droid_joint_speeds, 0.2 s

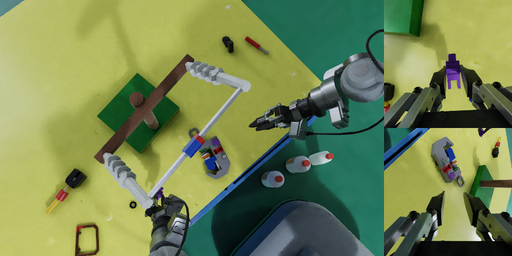R joints 51 26 -116 106 3 18 -12, 460 -154 143, 33 63 -70, 57 46 68, 32. L joints -8 -31 70 -108 -41 41 4, 506 193 56, 48 -16 -86, -84 -37 -40, 22. Camera 463 91 957, 14 -13 -98, -67 -74 0

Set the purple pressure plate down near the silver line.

[0.00, 0.00, 0.00, 0.00, 0.00, 0.00, 0.00, 0.68, -0.62, -0.20, 0.66, 0.01, -1.39, -0.01, -0.78, 1.00]
